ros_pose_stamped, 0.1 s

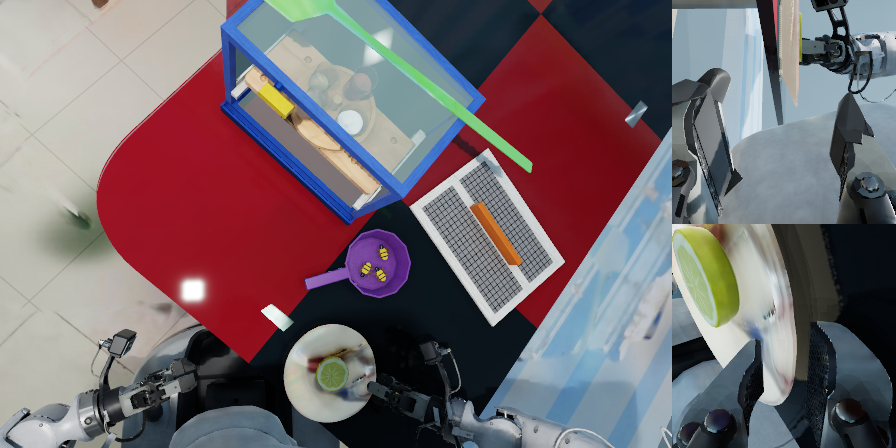R 61 -260 19, 28 75 -60, -21 -56 -80, 20. L 104 87 8, 31 -95 -1, 1 -1 100, 44. Camera 297 3 846, 10 -22 -97, -2 -97 22
right_pose: {position: {x: 0.0612, y: -0.2597, z: 0.0188}, orientation: {x: -0.879, y: 0.160, z: -0.077, w: 0.443}}
right_gripper: {position: 0.0199}
left_pose: {position: {x: 0.1036, y: 0.0874, z: 0.0079}, orientation: {x: 0.703, y: 0.113, z: 0.110, w: 0.693}}
left_gripper: {position: 0.0439}

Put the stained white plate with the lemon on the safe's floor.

right_pose: {position: {x: 0.0706, y: -0.2361, z: 0.0200}, orientation: {x: -0.876, y: 0.159, z: -0.078, w: 0.449}}
left_pose: {position: {x: 0.1034, y: 0.0874, z: 0.0080}, orientation: {x: 0.703, y: 0.112, z: 0.110, w: 0.693}}
left_gripper: {position: 0.0438}
